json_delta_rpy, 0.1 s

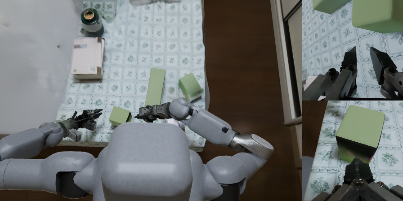R 291 94 144, -1 71 -70, 99 12 10, 0. L 309 277 158, 54 -52 -66, -68 18 -71, 21. Camera 19 -7 1353, 29 2 -96, 5 -100 0

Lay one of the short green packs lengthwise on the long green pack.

{"right": {"position": {"x": 0.2, "y": 0.0, "z": 0.4}}, "left": {"position": {"x": -1.2, "y": 0.9, "z": 0.3}, "rotation": {"roll": 0.6, "pitch": -0.2, "yaw": 0.5}, "grip": 0.25}}
